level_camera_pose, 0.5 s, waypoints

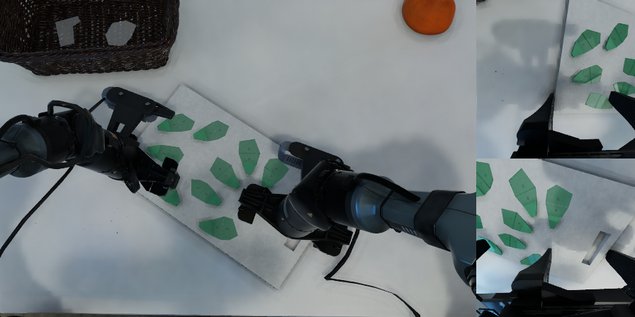R 42 826 175, -16 99 4, 92 16 -35, 100. L -174 826 268, 25 96 11, 89 -18 -41, 100. Camera 851, -3 95 32, 100 3 0
R510706294484599504592516465100 L456706317525596511589482459100

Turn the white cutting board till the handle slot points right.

R515704305479598504597522488100 L462705304522597508596479482100
